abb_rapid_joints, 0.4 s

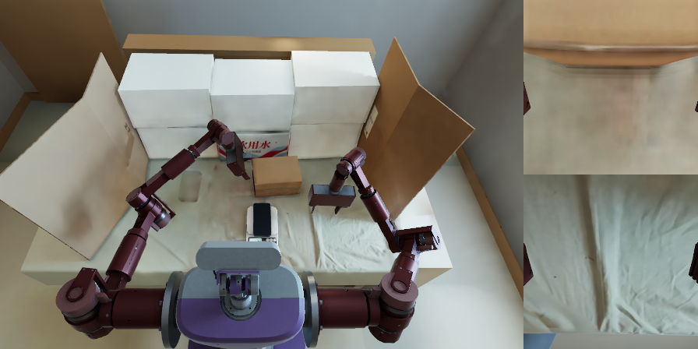R joints 155 -55 -126 -97 72 128 47, 431 -317 119, 0 3 -100, -2 -100 -3, 92. L joints 13 96 -29 -50 -73 86 33, 626 9 137, 3 -37 -93, -99 -11 1, 92. Camera -154 -27 1245, 56 -3 -83, -1 -100 3
T_ROB_R: MoveAbsJ [155.3,-54.9,-126.2,-97.2,71.6,128.0,47.3], vmax, fine, tool0;
T_ROB_R: g_MoveTo 92.0;
T_ROB_L: MoveAbsJ [12.6,96.4,-29.0,-50.4,-72.6,86.1,32.9], vmax, fine, tool0;
T_ROB_L: g_MoveTo 92.0;

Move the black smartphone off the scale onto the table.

T_ROB_R: MoveAbsJ [153.2,-77.4,-128.2,-87.0,54.6,127.0,50.3], vmax, fine, tool0;
T_ROB_L: g_MoveTo 91.8;
